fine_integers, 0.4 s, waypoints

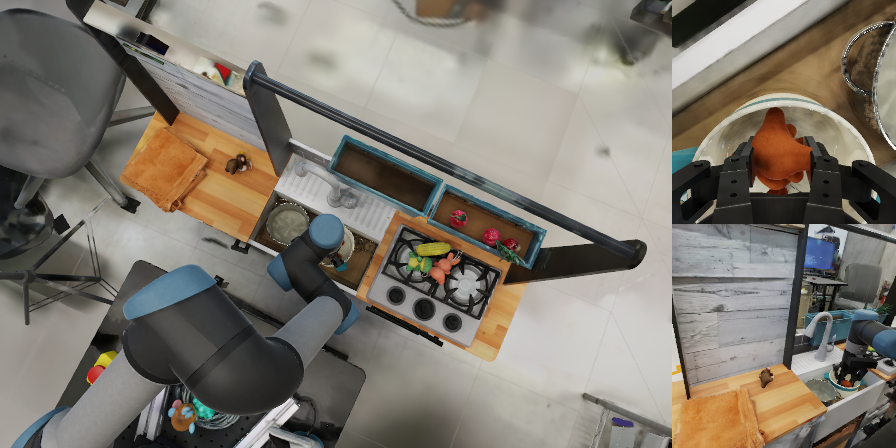R 617 -83 62, -6 0 -100, 50 87 -3, 34. Camera 532 -157 1312, 13 7 -99, 47 -88 0
61717,-8267,6198,-7951,-29834,239,3381

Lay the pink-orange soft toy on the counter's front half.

62634,-9003,19231,-7160,-30181,-99,4570
